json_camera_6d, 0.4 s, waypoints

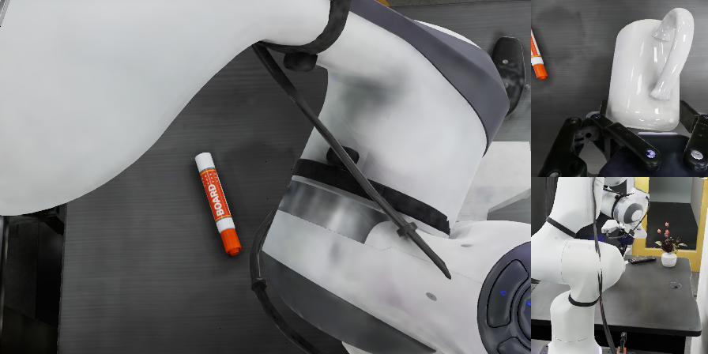R 133 85 688, 0 5 100, 100 0 0, 87. Camera 760, 1 -35 -94
{"arm": {"position": [0.133, 0.085, 0.688], "rotation": [0.000, -0.999, 0.047, 1.000, 0.000, 0.005], "gripper": 0.087}}

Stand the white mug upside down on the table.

{"arm": {"position": [0.118, 0.052, 0.658], "rotation": [-0.086, -0.917, 0.390, 0.996, -0.077, 0.037], "gripper": 0.047}}
